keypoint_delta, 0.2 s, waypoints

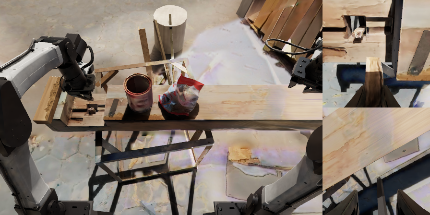R 426 492 359, 10 98 16, 86 0 -50, 41. L -285 609 403, 0 100 2, 100 0 2, 17. Camera 703, -1 87 50, 100 1 0

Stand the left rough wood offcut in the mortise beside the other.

R500500500496500502504500498 L479524529489498469524499471
